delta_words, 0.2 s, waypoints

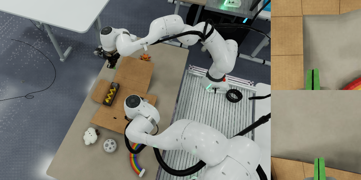R -156 1095 836, 0 100 0, 42 0 91, 0. L 3 1093 410, 3 100 9, 94 0 -33, 3. Camera 1169, 0 86 51, 100 0 0

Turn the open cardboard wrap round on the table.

R right 0 L right 5 down 3 near 1 tipnear 4 tipleft 2 close 3
